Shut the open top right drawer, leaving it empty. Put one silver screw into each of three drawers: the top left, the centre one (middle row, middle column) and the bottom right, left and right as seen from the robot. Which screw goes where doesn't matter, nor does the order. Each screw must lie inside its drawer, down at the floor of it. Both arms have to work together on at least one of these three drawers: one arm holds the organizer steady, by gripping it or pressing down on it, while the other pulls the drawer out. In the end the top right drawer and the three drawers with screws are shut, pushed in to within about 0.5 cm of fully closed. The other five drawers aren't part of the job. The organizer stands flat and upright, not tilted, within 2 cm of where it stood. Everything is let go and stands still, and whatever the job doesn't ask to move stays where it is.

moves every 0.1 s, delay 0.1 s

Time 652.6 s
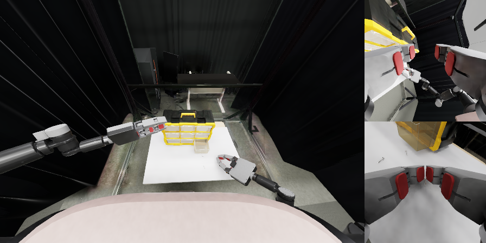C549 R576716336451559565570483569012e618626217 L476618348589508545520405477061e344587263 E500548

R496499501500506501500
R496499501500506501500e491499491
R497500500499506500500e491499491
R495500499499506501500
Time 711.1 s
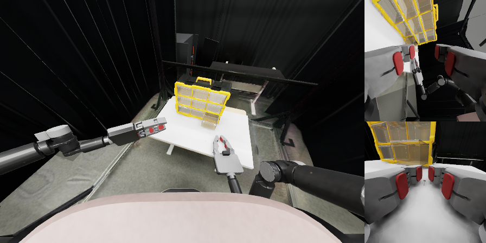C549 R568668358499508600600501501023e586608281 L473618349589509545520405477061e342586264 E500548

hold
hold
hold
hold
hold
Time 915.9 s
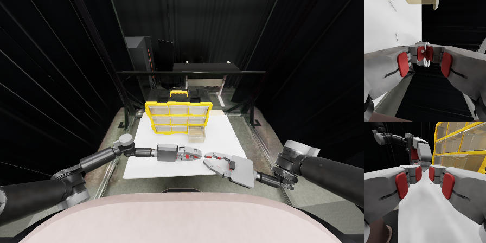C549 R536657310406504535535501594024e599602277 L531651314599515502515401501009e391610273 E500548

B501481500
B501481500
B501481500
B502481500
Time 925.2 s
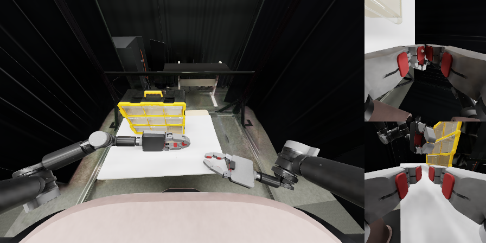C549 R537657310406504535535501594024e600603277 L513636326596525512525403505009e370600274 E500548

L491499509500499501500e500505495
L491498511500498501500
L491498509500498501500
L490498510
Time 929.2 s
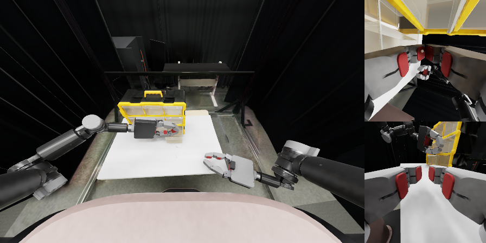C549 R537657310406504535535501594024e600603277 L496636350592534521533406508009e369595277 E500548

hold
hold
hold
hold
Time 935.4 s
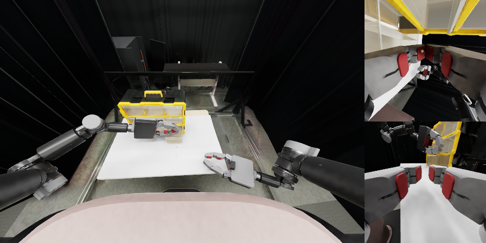C549 R537657310406504535535501594024e600603277 L497636350592534521533406508009e369595277 E500548

hold
hold
hold
hold
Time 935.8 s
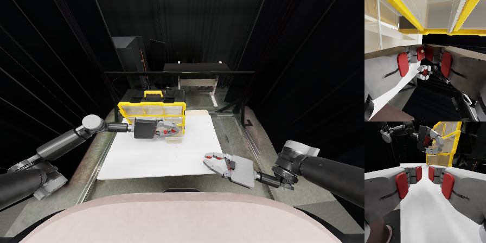C549 R537657310406504535535501594024e600603277 L497636350592534521533406508009e369595277 E500548

hold
hold
hold
hold
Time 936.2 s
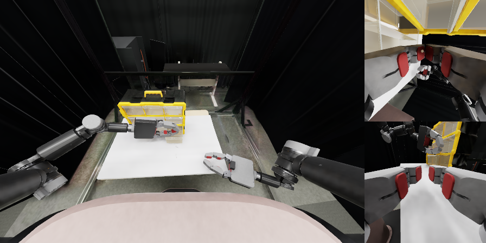C549 R537657310406504535535501594024e600603277 L497636350592534521533406508009e369595277 E500548

hold
hold
hold
hold
hold
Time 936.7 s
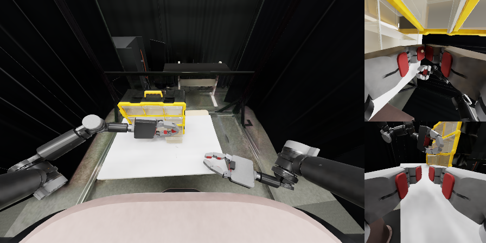C549 R537657310406504535535501594024e600603277 L497636350592534521533406508009e369595278 E500548

L500500500500500501500
L500501500
L500502500499500503500
L500503500499500505500
L500504500500501506500
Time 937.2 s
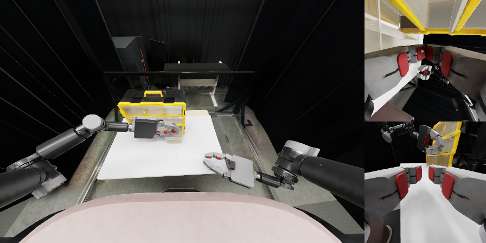C549 R537657310406504535535501594024e600603277 L497637349591537520536407509009e369593279 E500548

L500506500499501508500
L500506500500501508500
L500506499501501508500
L500506499501501509500
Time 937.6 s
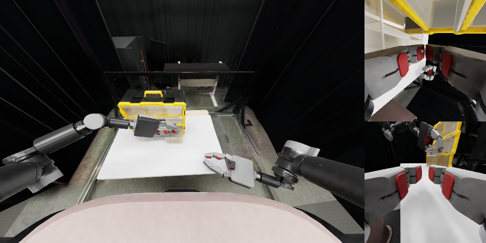C549 R537657310406504535535501594024e600603277 L497639349586547519546412510009e369588283 E500548

L501505500502501509500e510501505
L501505500502501509500e513508503
L502505500501501508500
L501505500501501509500
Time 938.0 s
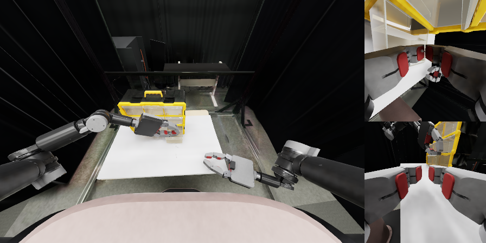C549 R537657310406504535535501594024e600603277 L496642349579558519557418508009e373586286 E500548

L501505500502501509500
L501506500502501511500e521505507
L501508500502501512500e528507507
L503505501502501511500
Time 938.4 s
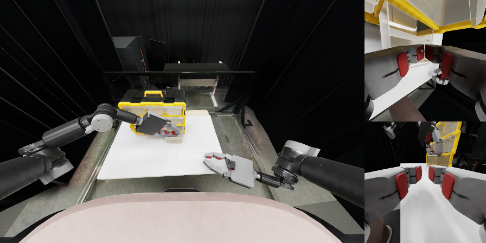C549 R537657310406504535535501594024e600603277 L496645349569569520570429505009e380584290 E500548

L501507499502501513500
L501504500502501508500e522503504
L501504500502501506500e523510501
L500506499501500508500
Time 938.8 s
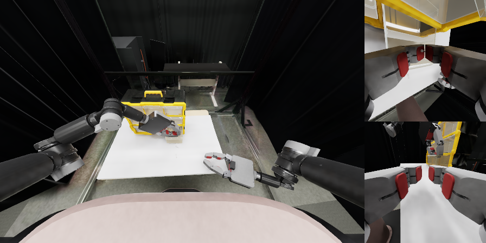C549 R537657310406504535535501594024e600603277 L496648350559578521580440503009e389584293 E500548

L500506499501501509500
L501503500501501505500e519505500
L500502500501500504500e521510497
L500505499500500505500
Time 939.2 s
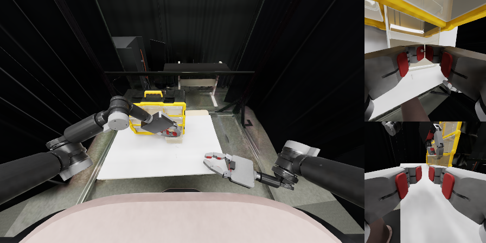C549 R537657310406504535535501594024e600603277 L495650350550584522586448501009e397584294 E500548

L500505500500500506500
L499504500501500506500e520502499
L500503500501500505500e520507496
L502503499500500503500
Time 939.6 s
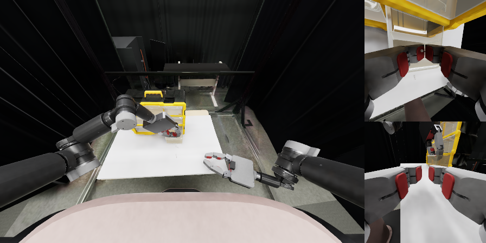C549 R537657310406504535535501594024e600603277 L494652350543587523590456501009e405585294 E500548

L500503500501500503500
L499503500501500504500
L499502499500500504500e516505496
L500502500e517507494
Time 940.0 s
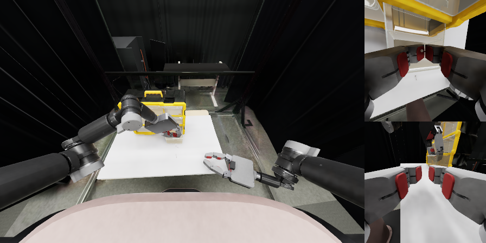C549 R537657310406504535535501594024e600603277 L494653350538589524592461501009e409585293 E500548

L502502499500500502500
L500502499
L500502500501500502500
L499502500501500503500e511502497
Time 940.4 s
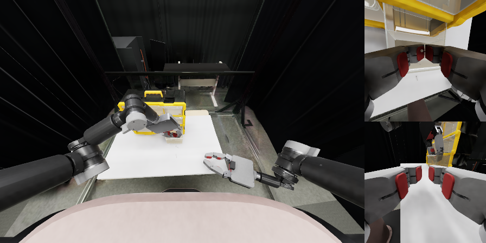C549 R537657310406504535535501594024e600603277 L494654350535590524593464501009e414586292 E500548

L499502500500500503500e513501497
L500502499500500503500
L499502500501500504500
L499501500501501504500
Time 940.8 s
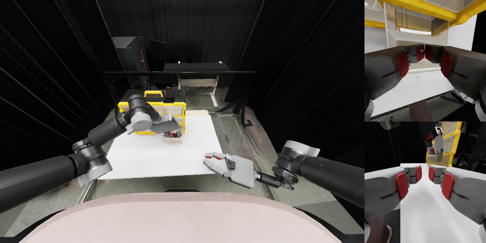C549 R537657310406504535535501594024e600603277 L493655350530592525595469500009e418585292 E500548

hold
L499501500500500502500
hold
Le507501497
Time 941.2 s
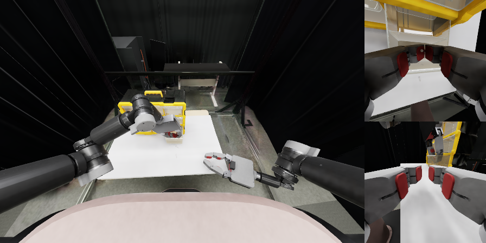C549 R537657310406504535535501594024e600603277 L493656350527593525596472500009e420584292 E500548

Le506502497
hold
hold
hold
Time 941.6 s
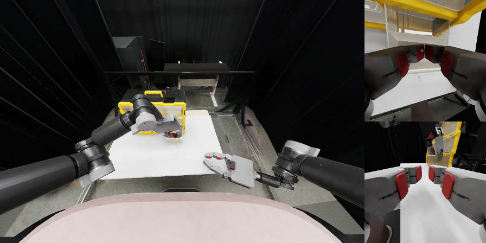C549 R537657310406504535535501594024e600603277 L493655350527593525596472500009e421584291 E500548

hold
hold
hold
hold
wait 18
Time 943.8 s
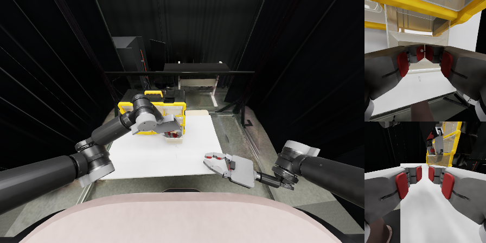C549 R537657310406504535535501594024e600603277 L493655350527593525596472500009e421584291 E500548

hold
hold
hold
hold
hold
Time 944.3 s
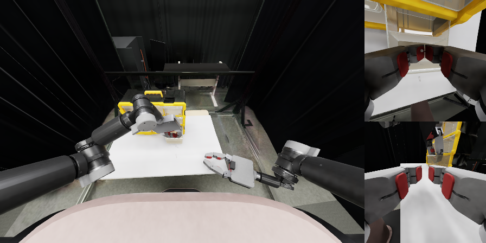C549 R537657310406504535535501594024e600603277 L493655350527593525596472500009e421584291 E500548

hold
hold
hold
hold
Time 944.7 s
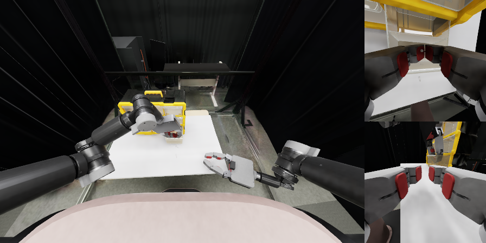C549 R537657310406504535535501594024e600603277 L493655350527593525596472500009e421584291 E500548

hold
hold
hold
hold
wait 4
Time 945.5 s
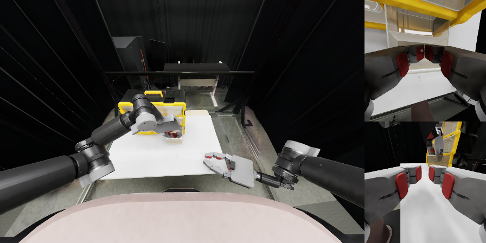C549 R537657310406504535535501594024e600603277 L493655350527593525596472500009e421584291 E500548

hold
hold
hold
hold
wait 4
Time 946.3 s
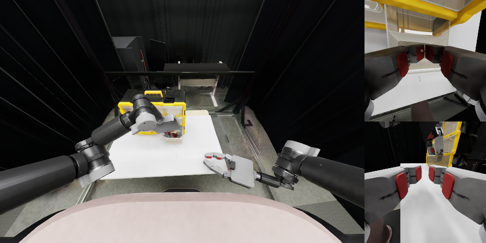C549 R537657310406504535535501594024e600603277 L493655350527593525596472500009e421584291 E500548

hold
hold
hold
hold
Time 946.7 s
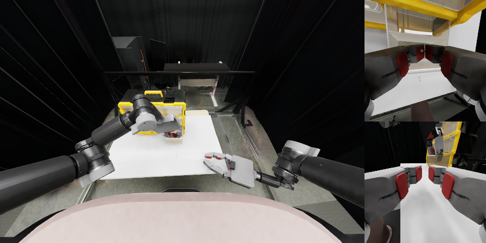C549 R537657310406504535535501594024e600603277 L493655350527593525596472500009e421584291 E500548

hold
hold
hold
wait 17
L500499500500500501510
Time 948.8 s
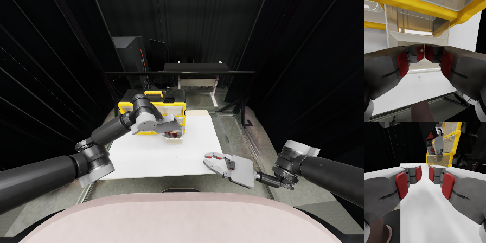C549 R537657310406504535535501594024e600603277 L493655350527593525596472500009e421584291 E500548

L500499500500500501510
L500498500
L500498500
hold
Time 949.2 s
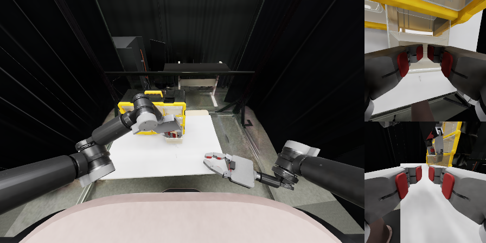C549 R537657310406504535535501594024e600603277 L492655350526593525596473500019e422584291 E500548

hold
hold
hold
hold
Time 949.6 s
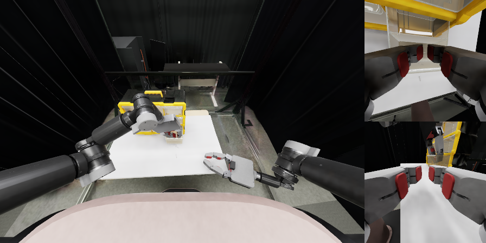C549 R537657310406504535535501594024e600603277 L492655350526593525596473500019e422584291 E500548

hold
hold
hold
hold
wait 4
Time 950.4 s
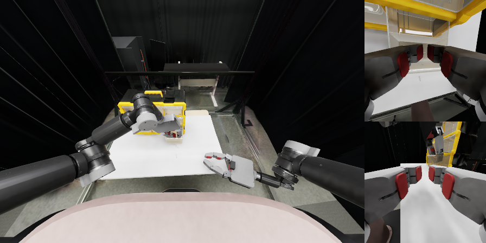C549 R537657310406504535535501594024e600603277 L492655350526593525596473500019e422584291 E500548

hold
hold
hold
hold
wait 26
